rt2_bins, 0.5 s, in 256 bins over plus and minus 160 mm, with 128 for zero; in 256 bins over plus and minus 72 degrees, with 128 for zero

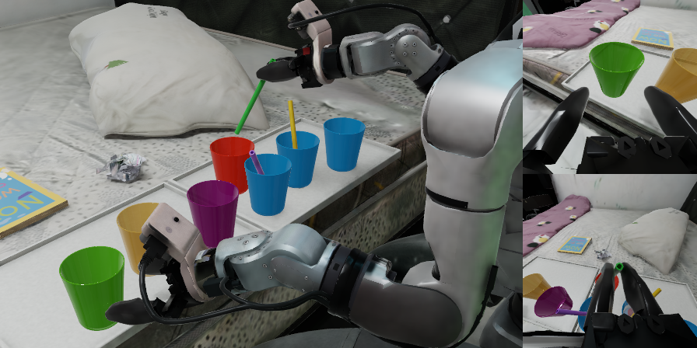R 412 -37 228, 92 26 -28, 26 -97 -4, 8. L 302 308 69, 79 45 -41, 50 -87 0, 78. Camera -181 583 513, 61 -63 -48, -71 -70 0

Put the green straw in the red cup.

0 132 137 127 127 128 130 255 128 128 128 128 128 128 0
